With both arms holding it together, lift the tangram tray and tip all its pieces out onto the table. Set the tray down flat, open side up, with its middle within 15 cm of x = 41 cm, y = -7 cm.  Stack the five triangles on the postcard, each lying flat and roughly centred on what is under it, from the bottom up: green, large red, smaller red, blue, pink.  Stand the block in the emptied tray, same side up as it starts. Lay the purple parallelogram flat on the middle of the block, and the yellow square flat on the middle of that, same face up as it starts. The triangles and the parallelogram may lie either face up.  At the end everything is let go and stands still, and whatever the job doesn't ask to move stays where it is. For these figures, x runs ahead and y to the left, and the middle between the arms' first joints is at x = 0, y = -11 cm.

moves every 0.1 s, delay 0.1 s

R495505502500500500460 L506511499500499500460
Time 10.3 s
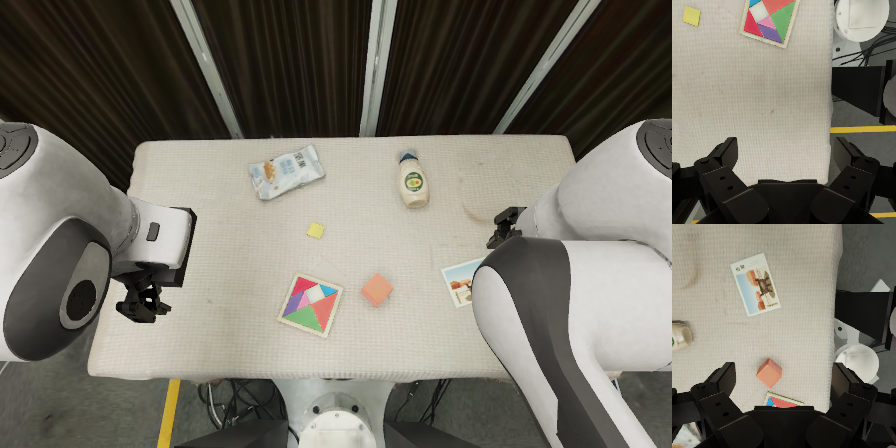C566 R558639291500600503498503400085e556556171 L435641293498600499495499400085e430556175

R489510503500499500460 L512522499500499500460
R483517505500497500460 L517530499500497500460
R482519506500496500469 L516530501500495500469
R479521507500496500478 L515529500501494500478
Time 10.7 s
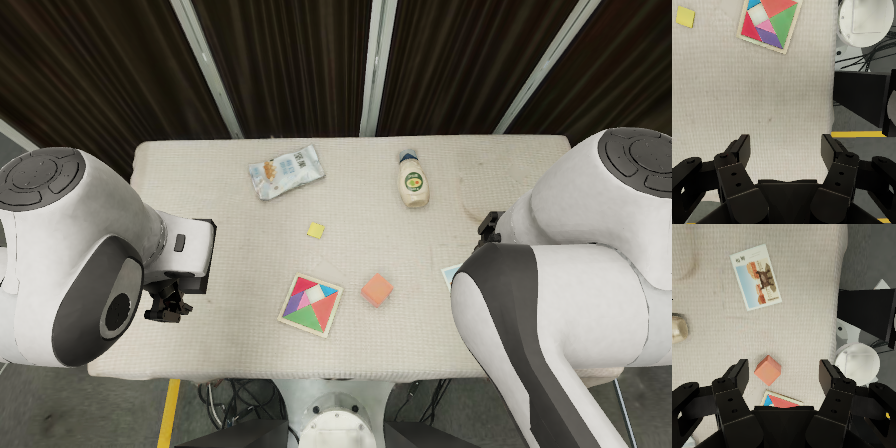C566 R553643293500600503501503400058e557555174 L439650292498600498499498400059e431555177

R476523508500496500488 L516531500501494499486
R475525508500496500500 L517532499500494499495
R476525508500496500500 L517532500500494500500
R477525508500496500500 L517531501500494500500
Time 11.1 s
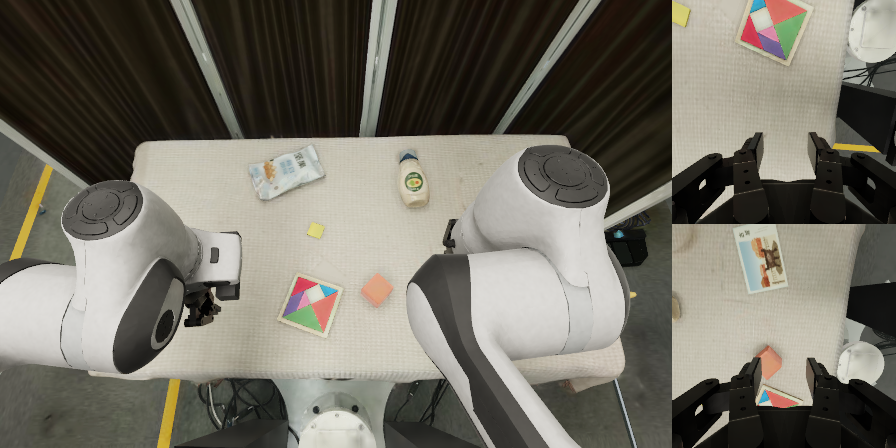C566 R543653295500600502508502400041e557552181 L446663291499600498508499400041e432552183

R476525508500496500500 L516532500501494500500
R476526507500496500500 L515532500501494499500
R476525507500496501500 L515532499500494499500
R476525507500496501500 L515532499500494500500
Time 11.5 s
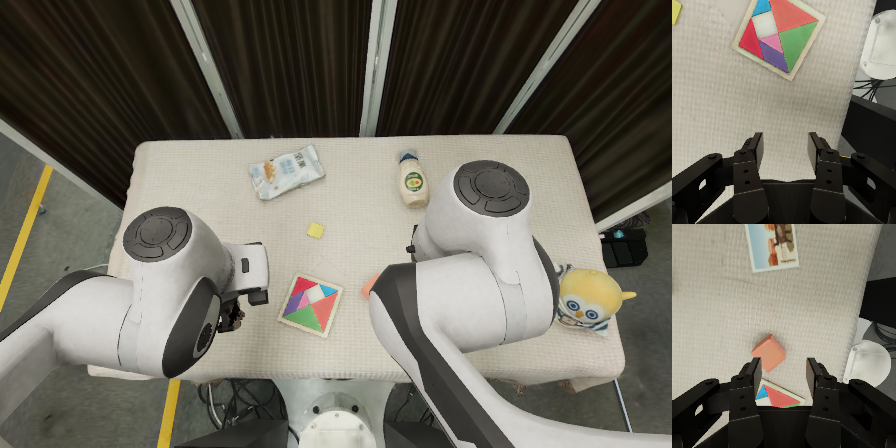C566 R533664298500600502514502401041e556549192 L452676291499600499517499401041e434550193

R477526508500496500500 L515532500500494500500
R477526508500496500500 L515533500501494500500
R477526508500496500500 L513533500501494499500
R478526508500496500500 L511530501501494500500
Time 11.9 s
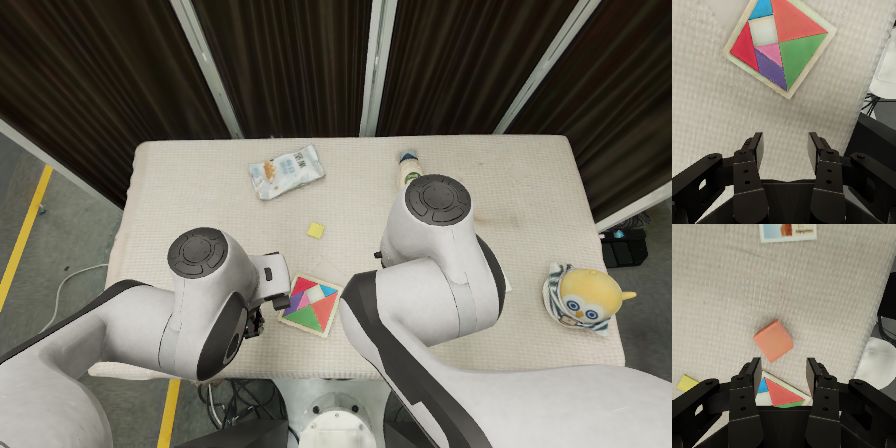C566 R524675301500600502521502402041e553548205 L458690290499600499526499403041e437548208

R478526508500496500500 L509527500500494500500
R478527508500496500500 L507523501500494500500
R479527508500496499500 L507521501500494500500
R479528508500496499500 L505518501500494500500
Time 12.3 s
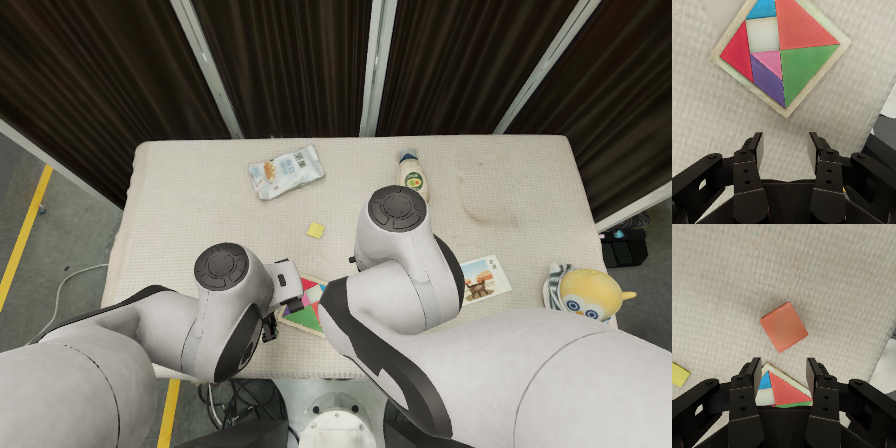C566 R515685303499600501526501404041e550549217 L461699290500600499533499406041e439549221

R479528508500496500500 L504517501500494500500
R483525507500496500500 L503514501501495500500
R486523505500496500500 L502513501501496500500
R488520504500496500500 L501511501
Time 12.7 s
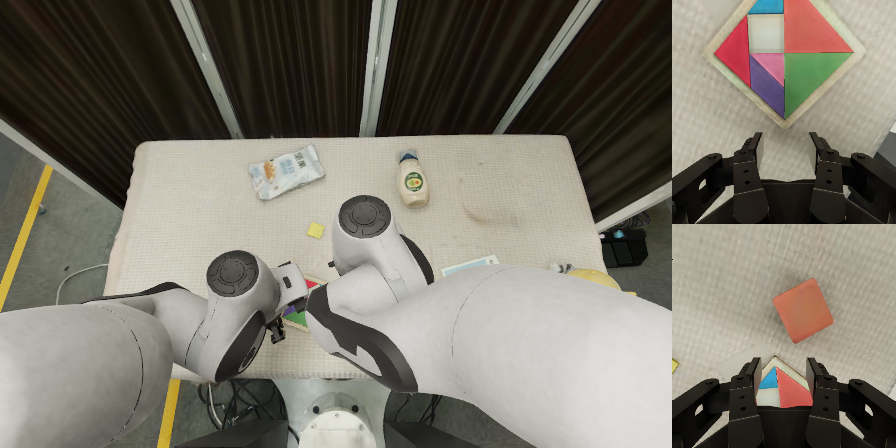C566 R507696305500600501533501405041e546553232 L463706290500600499541499409041e439551231

R489519504500496500500 L500511502
R494511504 L501507502
R496509503500497500500 L501503501
R497509502500496500500
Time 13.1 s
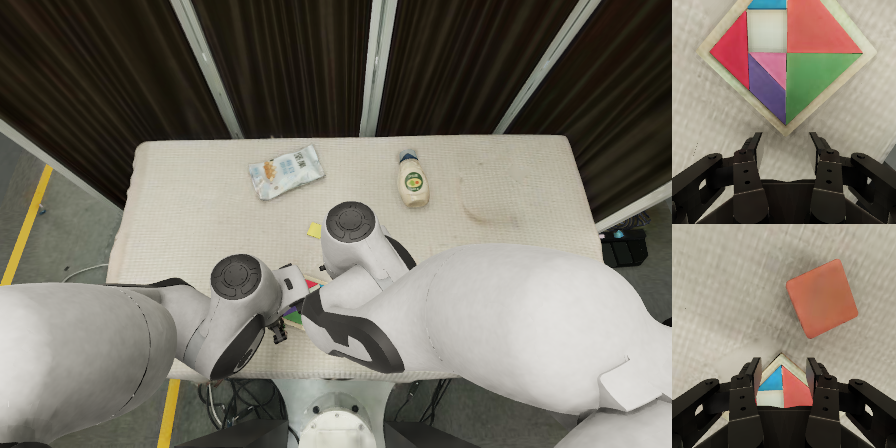C566 R503704307500600500538500408041e543556241 L463710290500600500543500410041e439553237

R496510502
R497509502500499500500
R498506502500498500500
R498507501
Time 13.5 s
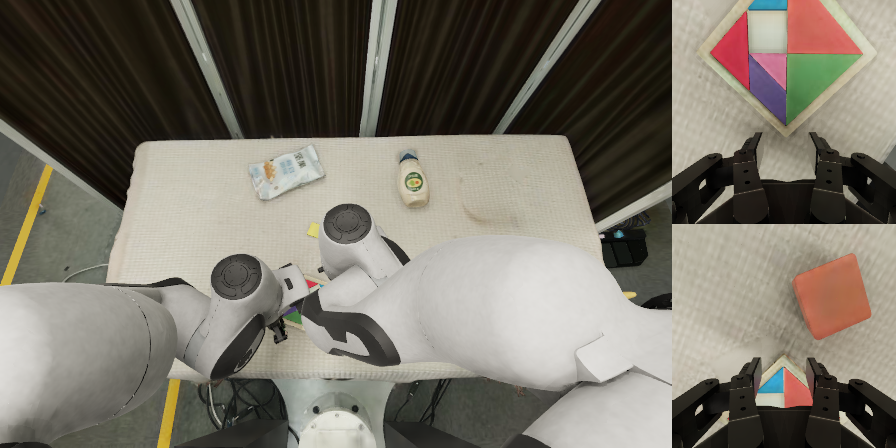C566 R502707307500600500541500409041e543558243 L463710290500600500543500410041e439553237

R499506502
R499506502
R499506501
R499507500
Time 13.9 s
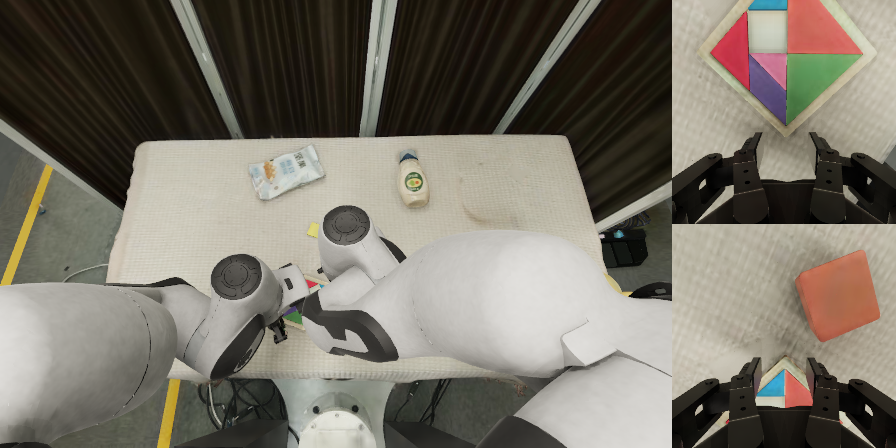C566 R501709307500600500542500409041e542559246 L463710290500600500543500410041e439553237

R500505501
R500502502
hold
hold
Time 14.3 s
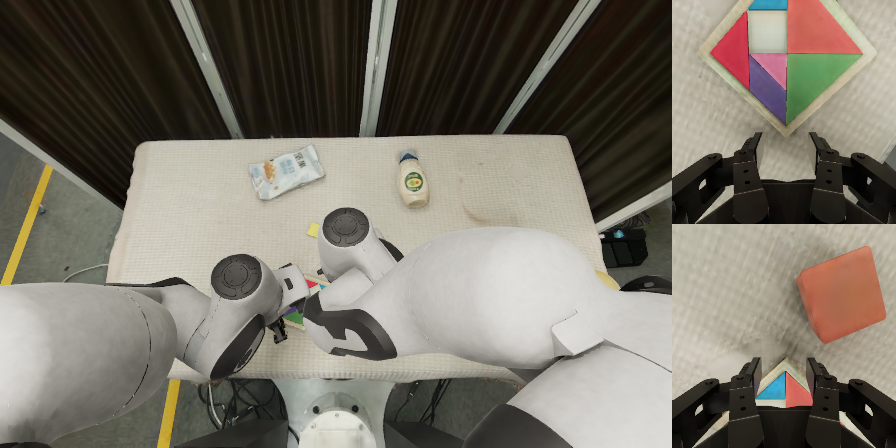C566 R501711307500600500542500409041e542560247 L463710290500600500543500410041e439553237

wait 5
R501502499 L500502499
R501505498 L499505499
R501505498 L499505499
R500505499 L500506500
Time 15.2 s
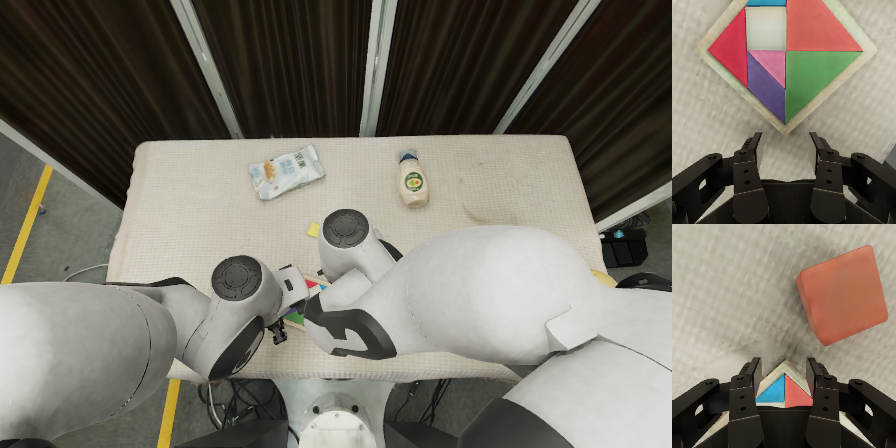C566 R501712307500600500542500409041e541560248 L463711290500600500543500410041e439553237

R500505500 L501506501
R500505500 L502506501
R500506500 L501507501
R500506500 L501508501
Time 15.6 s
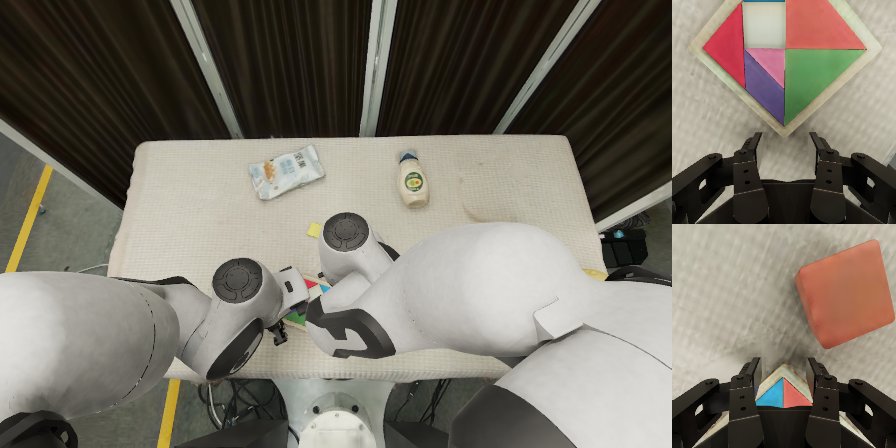C566 R501714307500600500542500409041e541562249 L463713289500600500543500410041e439554240

R500505500 L501507501
R500504500 L501505502
R500502501 L501503502
R500503500 L501504501
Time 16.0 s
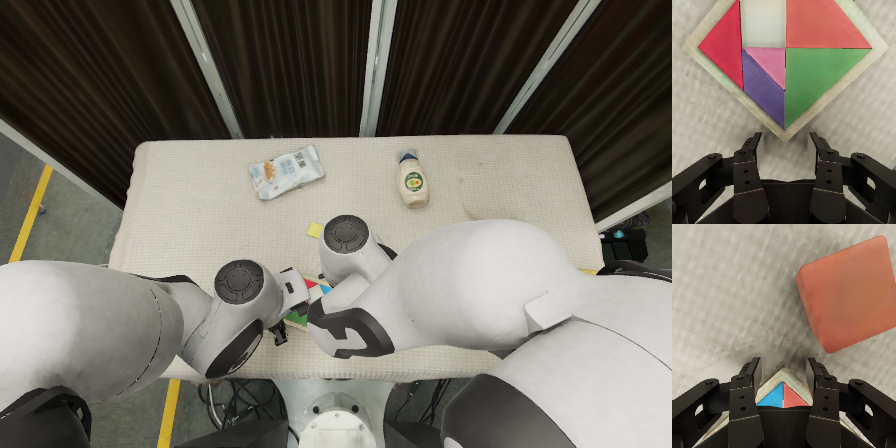C566 R501716307500600500542500409041e540563251 L463715289500600500543500410041e439555243

R500504500 L501504500
R500500500 L500500500
L500500500
R500499499
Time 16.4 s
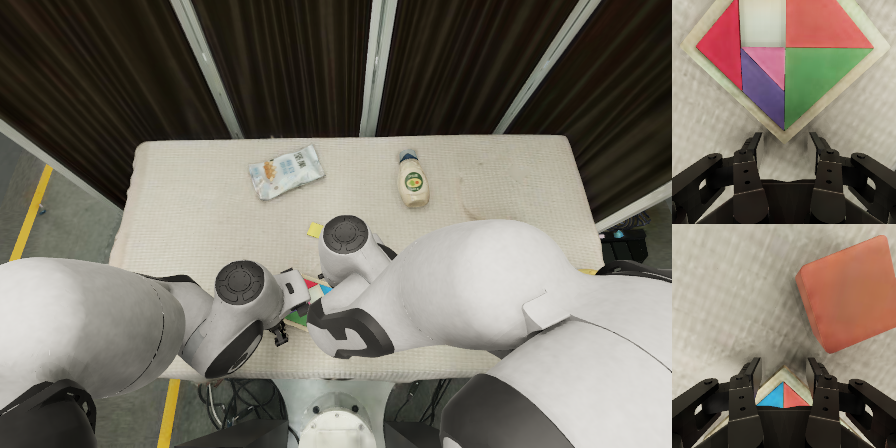C566 R501716307500600500542500409041e540563251 L463716289500600500543500410041e439556244

hold
hold
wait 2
R500498500500500500476 L502500501500501500476
R500497500500500500476 L502499502500501500476
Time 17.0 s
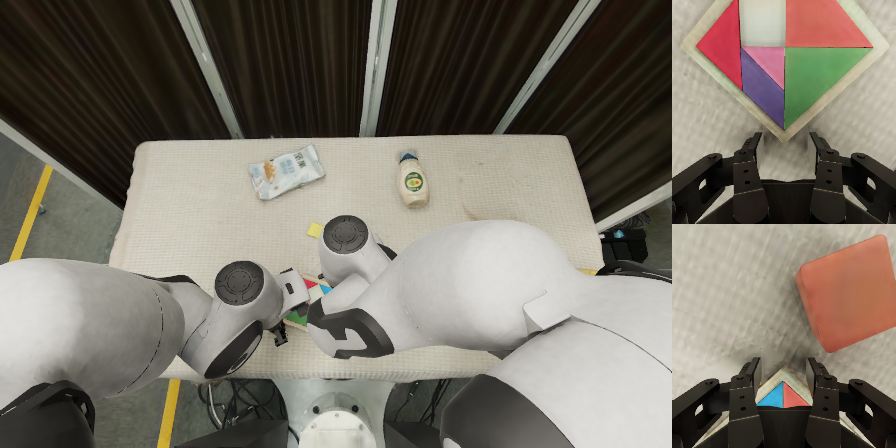C566 R501716307500600500542500409039e540563251 L463716289500600500543500410039e439556243

R500498499500500500479 L502499502500500500480
R499499499500500500489 L500498502500500500489
R495496497499500500500 L503494503500501499500
R491491495499501500500 L504490505499501499500
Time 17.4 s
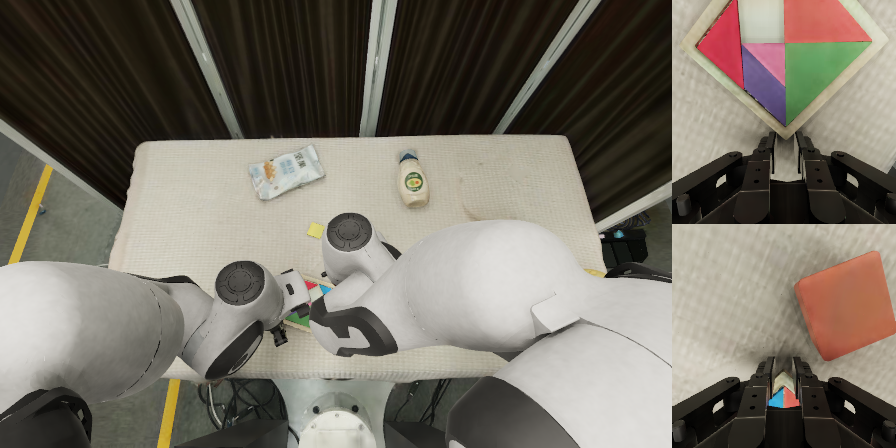C566 R503715307500600500542500409017e541562250 L463715289499600499542499409017e439555242

R493485494495504498500 L505484507496504497500
R494483491492507497500 L505481508493507496500
R494482490488509496500 L504479511490509495500
R495482489487511496500 L504479512488511495500
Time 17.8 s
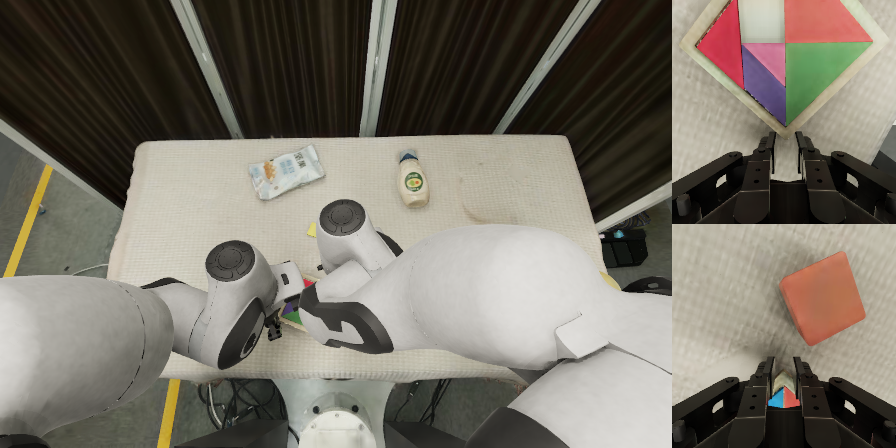C566 R503709305504600491534491407017e542560246 L462710290502599490535490407017e437553238

R495483489486511497500 L506481512486512495500
R493485490486511498500 L505483512487511495500
R492492494492507499500 L506492508493506497500
R491498498 L507498505
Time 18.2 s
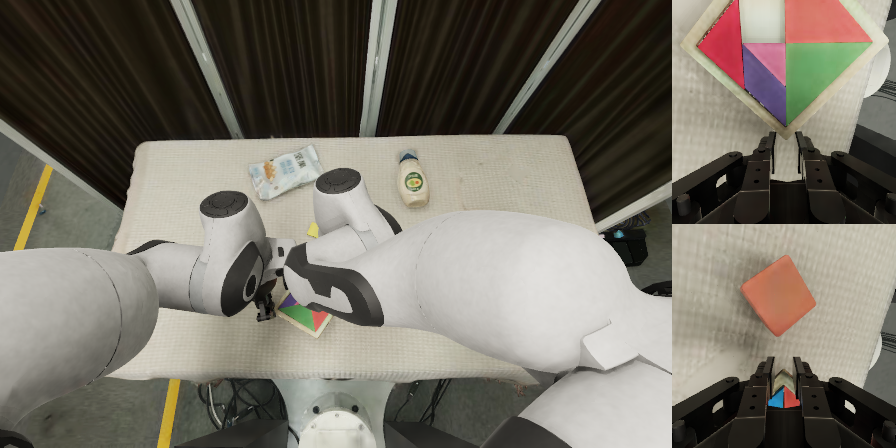C566 R505703302507596472519471406017e543559245 L461702293505596471519471406017e435553237

R491502497 L507501500
R491501498 L507500501
R491499500 L507499503
R491499500 L507499503
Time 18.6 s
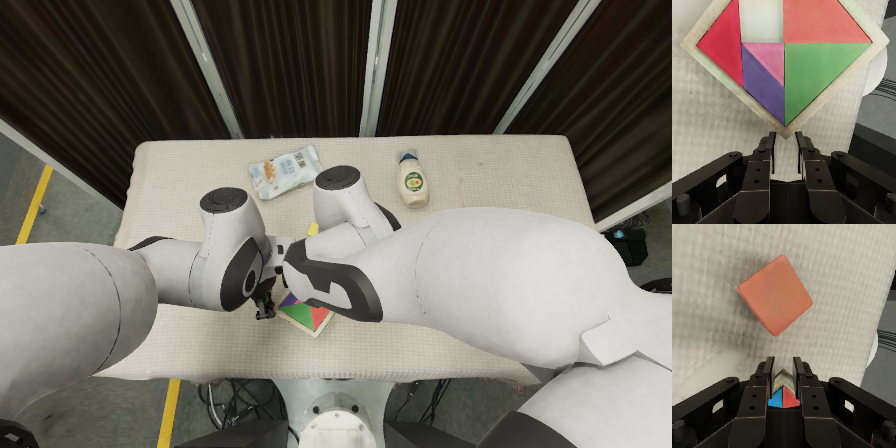C566 R505703301507595471518470406017e543559246 L461703293505595470518470406017e435553238

R491500499 L507499503
R491500499 L507499503
R491497499497501501500 L507496503497500499500
R490494498494501500500 L506493503494501498500
R487492497489502499500 L503491504489502497500
R483492497486503499500 L499492504486502496500
R477493495482504499500 L493493503482503496500
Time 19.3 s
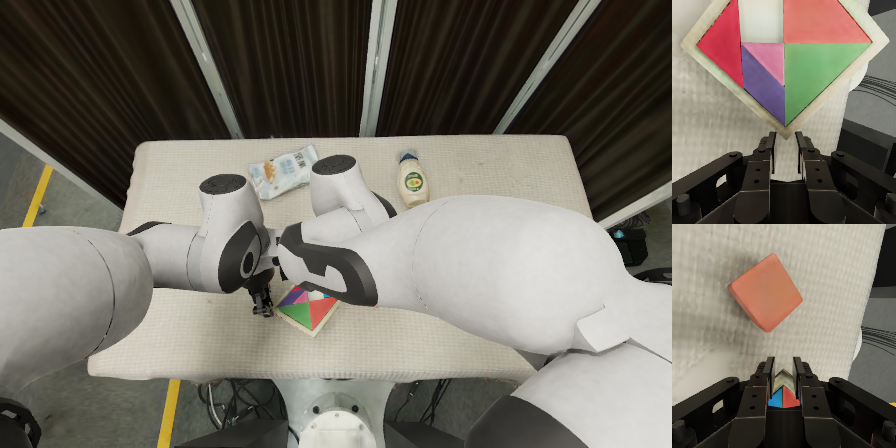C566 R504700300508591460515459410017e542561249 L460700293506591459515459410017e433555242

R473492496481504498500 L488492504481503497500
R467491495480504498500 L483491503481503497500
R465490495481504498500 L481490503482503497500
R463490494481504499500 L479490501482502498500
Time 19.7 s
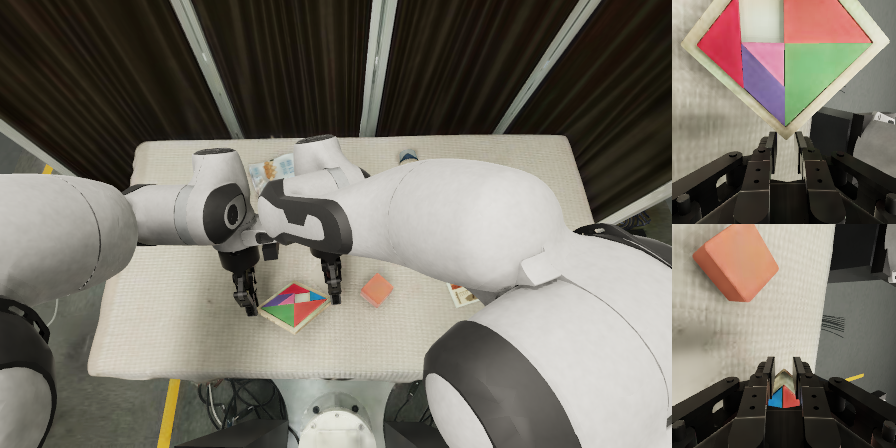C566 R495697297509576436509435424017e539571261 L451697292507576435509435425017e428561253

R462491494482504499500 L478491501481502498500
R462492495482504499500 L478492501482502498500
R461493496482503499500 L478493502482502498500
R462493496482503499500 L478493501482502499500
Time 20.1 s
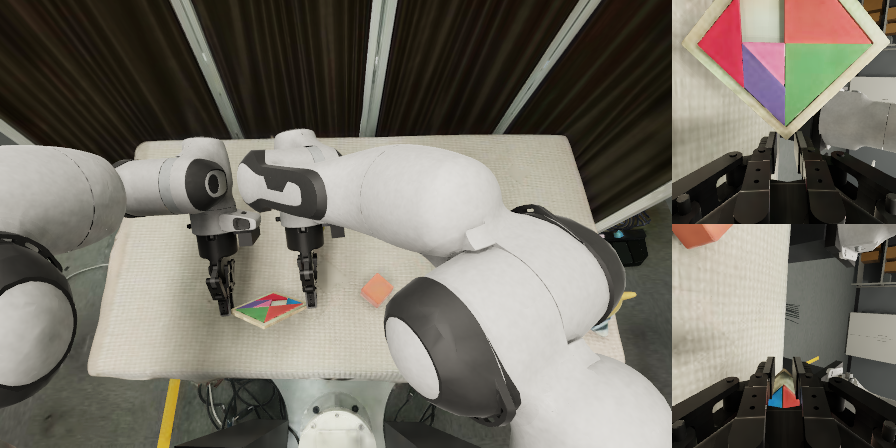C566 R485694294507559419504419442017e535583270 L441694291506558418505418443017e423569263

R462494496482503499500 L478494501482501499500
R463494497481503499500 L480495501481501498500
R465493498480503499500 L481494501481501498500
R469492499481503500500 L485492502480501499500
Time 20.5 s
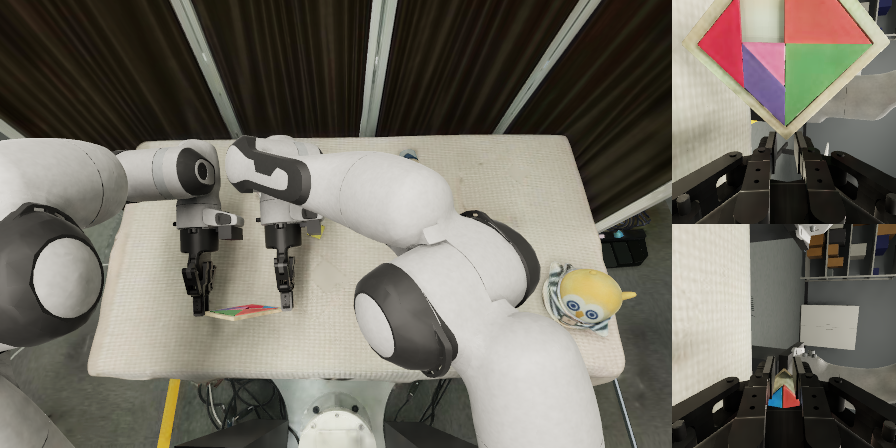C566 R471691292506530405501405470017e528606279 L427691290503529404501404471017e418583275

R472490499481503500500 L489490502480500500500
R479488500482502499500 L495488502481500500500
R483490501483501499500 L500490503483500500500
R491488500486501499500 L507487502485500500500
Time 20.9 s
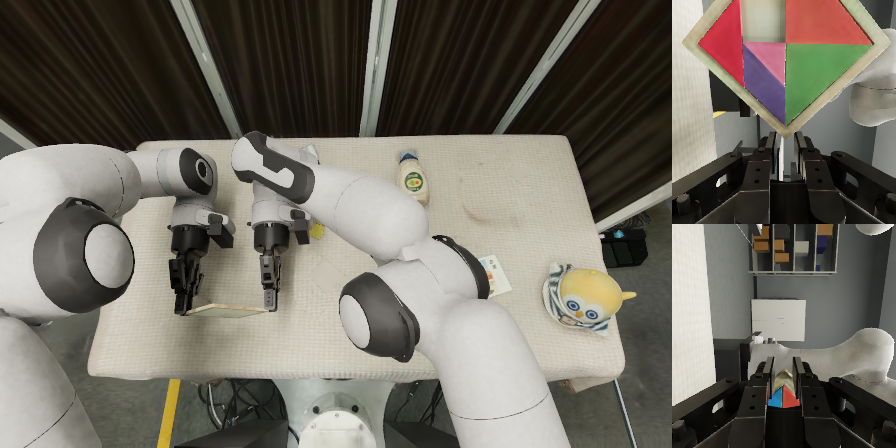C566 R465687291504504400500400496017e525627282 L421687290502504400500400496017e416596282

R496485499488501499500 L512485502487499500500
R505483497492501499500 L521483500491499500500
R510484496494502499500 L526484499494499500500
R515487493496502499500 L531487496495499500500
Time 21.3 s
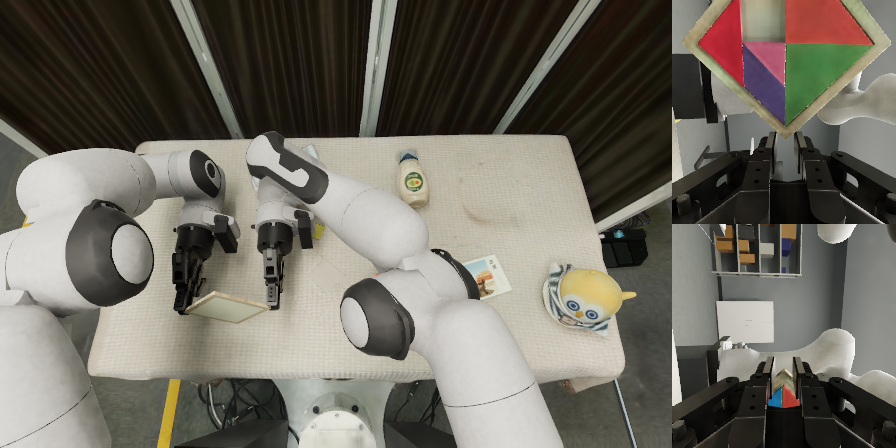C566 R467681291505485401500401515017e525638282 L423681289502485401500401515017e417603286

R516490492497502499500 L533488494496499501500
R516492491497501499500 L533490494497499501500
R516492491497501500500 L533489495497499500500
R517491492498501500500 L533488495497499500500
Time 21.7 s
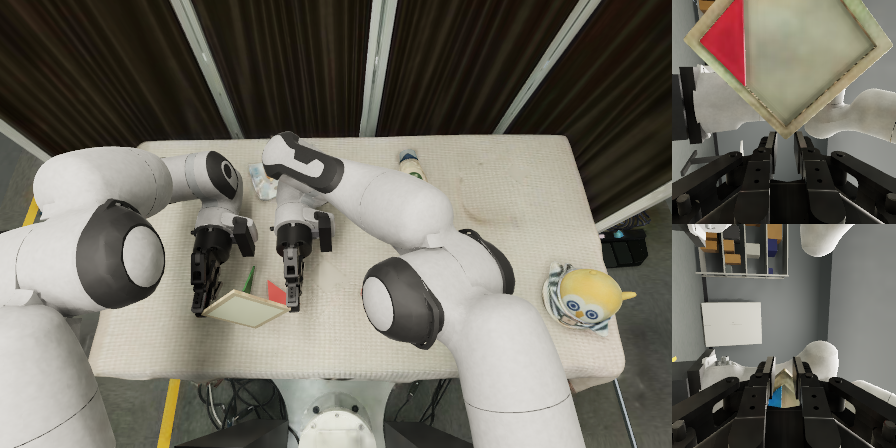C566 R479674289504478403499403522017e533624285 L434676287502478403499403522017e422602286

R517491492498501499500 L533487494496499501500
R517490492498501499500 L533486494497499501500
R517490492497501499500 L533486495497499500500
R518488492497501499500 L534485495496499500500
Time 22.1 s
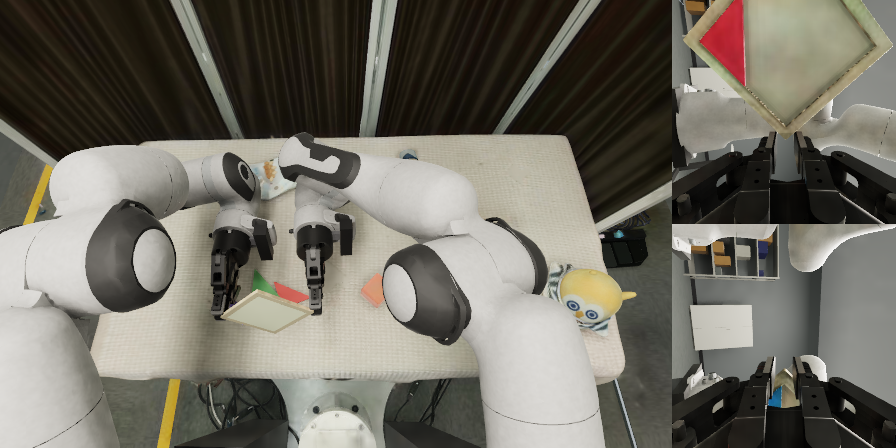C566 R490669286504473404499404527017e539615285 L445671285502473404499404527017e426600285

R518487492497501499500 L533484495495499501500
R517486492496501499500 L533483494494499501500
R517485493494501499500 L533481495494499500500
R514484494491501499500 L530480496492499500500
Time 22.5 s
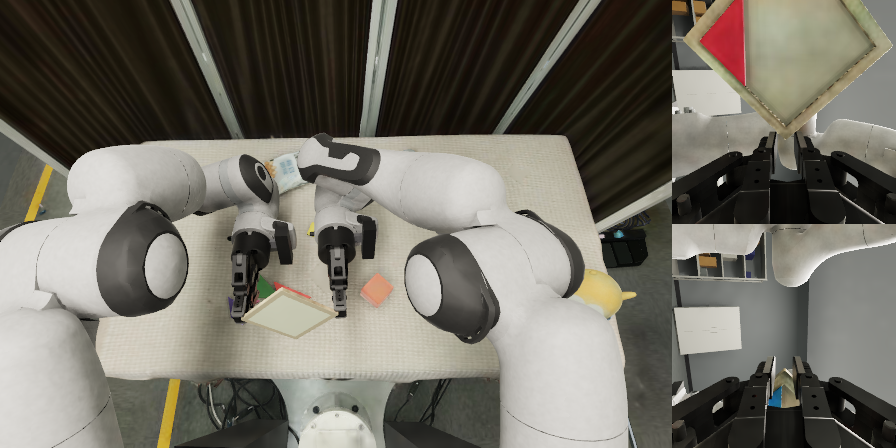C566 R501662284504466406499406534017e545608285 L457664283501465406499406535017e430598285

R511484494490501499500 L527480496490499501500
R505488495488501499500 L521485497487499501500
R502493496488501499500 L517492499486499500500
R497500498493501499500 L512499500492499500500
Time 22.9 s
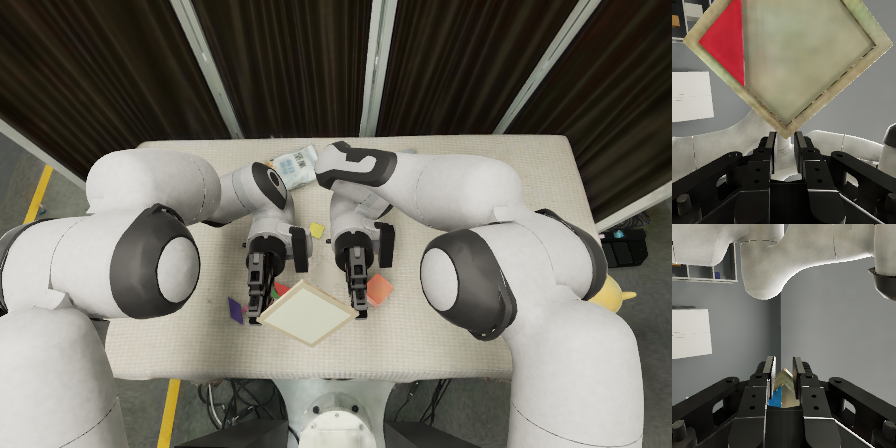C566 R508655283504450413499413550017e549607285 L464656281501450414499414550017e433599285

R493503499 L509501501
R491501500 L506498502
R491501499 L506498501
R491502498 L507501499
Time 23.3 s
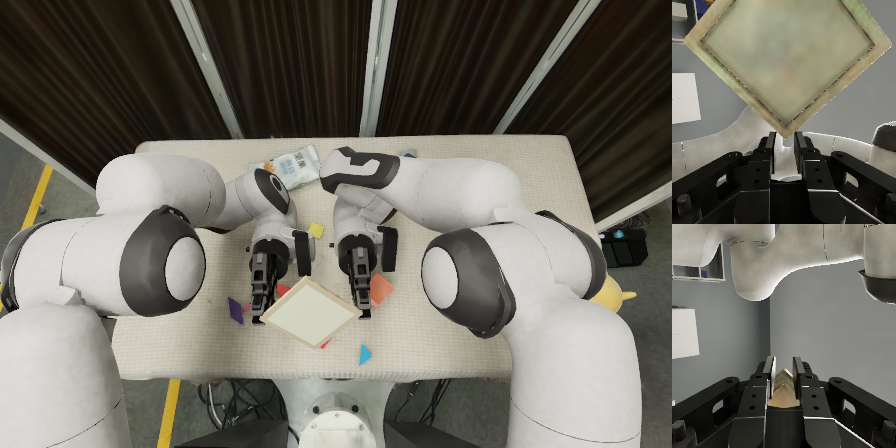C566 R509655283504447416499415553017e550608285 L465656281502446416498416554017e434601286

R491503498 L507501499
R491503498 L507501500
R491503498 L507501500
R491503498 L507501500
R493505502506500499500 L508503503505499501500
R494507505511500499500 L510505507510499501500
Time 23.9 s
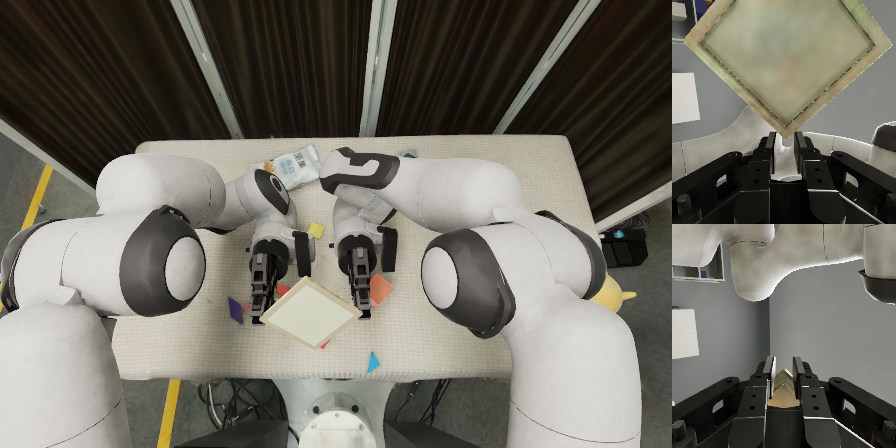C566 R509655283504447415499415553017e550608285 L465656281502447415498415553017e434601286

R496515510517500500500 L512512511516499501500
R497521512519500500500 L513519513519499501500
R498525513519500500500 L514522513519499501500
R498522513519500500500 L513519513518499501500
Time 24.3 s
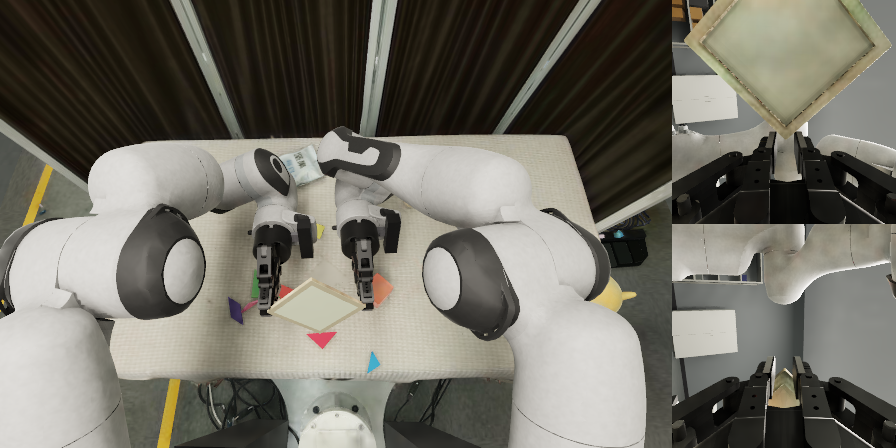C566 R511660287504465406499406535017e550606285 L467661285503464407499407536017e435599285

R497520513519500501500 L513516513519499501500
R497519513520500501500 L513516513519499501500
R498519512519500501500 L513516512519499501500
R498520512519500500500 L514517512519499501500
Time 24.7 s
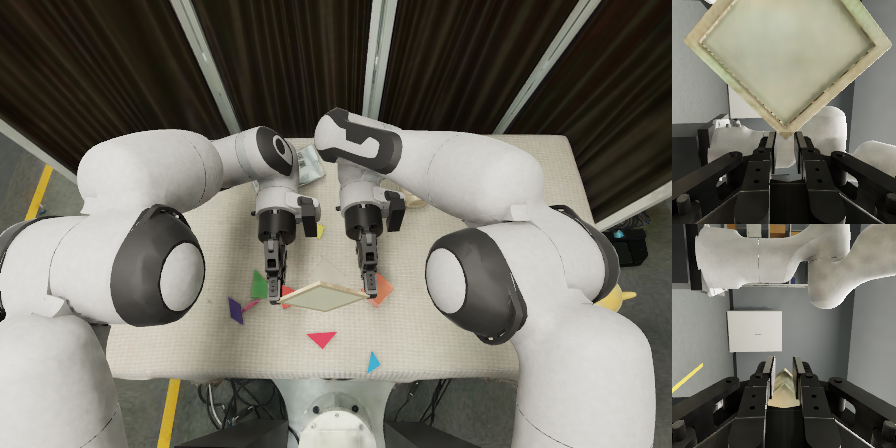C566 R514669294505496400500400504017e550602283 L470670292504495400500400505017e436594283

R498520512519500501500 L514517512519499501500
R497520513519500501500 L513516513518499500500
R497519513519501501500 L513517512518498500500
R497519513519501501500 L513516512518498501500
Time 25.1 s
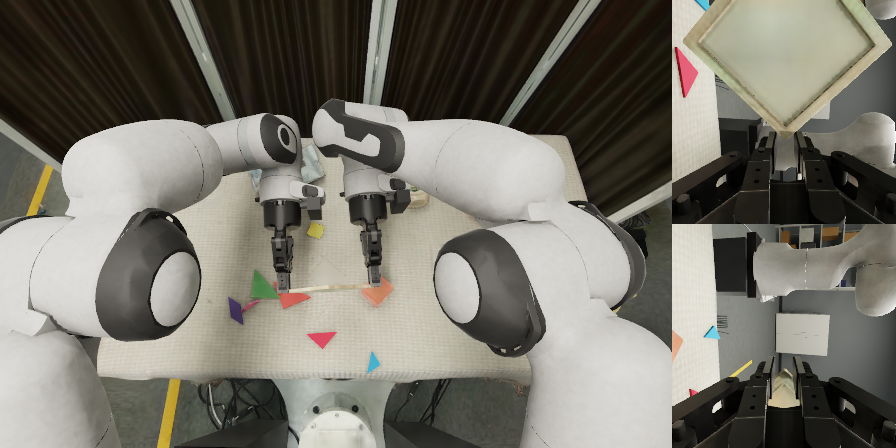C566 R516676300507524403501403476017e550594280 L472678298504523403501403477017e438587279

R498519512519501501500 L514516512519498501500
R498519512518500501500 L514516513519499501500
R497520513519500502500 L514517513519499501500
R497520513519500502500 L513516513518499500500
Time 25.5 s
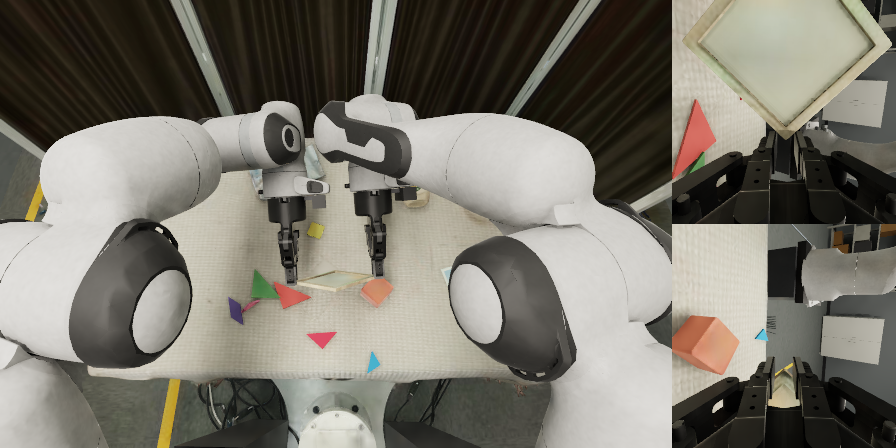C566 R519684307507549413503413451017e551585275 L475685305504549413504413451017e440580274

R498519513519501502500 L514516512518498500500
R497518513519501502500 L514516512519498500500
R497519513519501502500 L514516513519498501500
R497518513519500502500 L514515512519499501500
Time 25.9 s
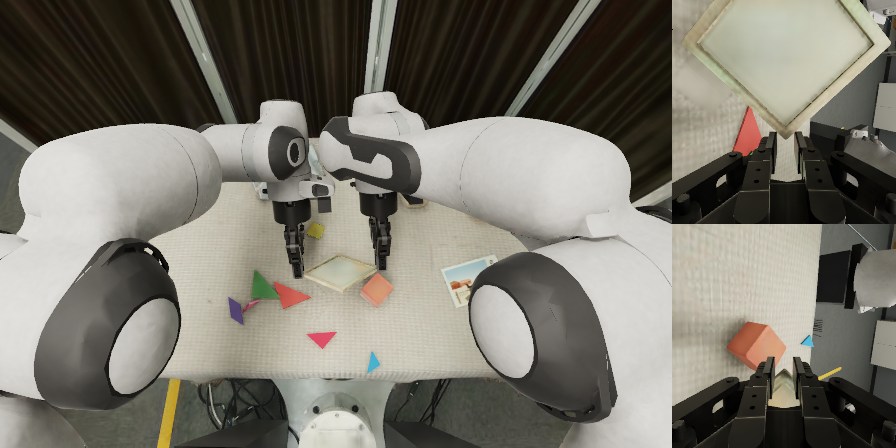C566 R522691314507572431505430428017e552576268 L477692311504571430505430429017e441573267

R497519513519500503500 L514516513518499500500
R497519514519500503500 L514516513519498500500
R497517514519500503500 L514515514519498501500
R496515514518500503500 L514513513519499501500
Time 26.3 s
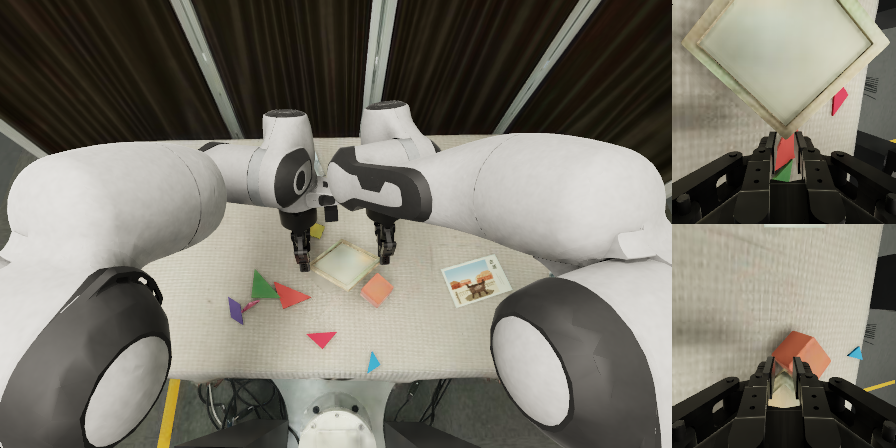C566 R524699320505588453508453412017e553569261 L480699317503588452507452413017e443568262

R497515513518500503500 L514513513519499501500
R496517514519500503500 L513515514519499500500
R496517514519500503500 L513515514519499501500
R496515513518500502500 L513513514518499501500
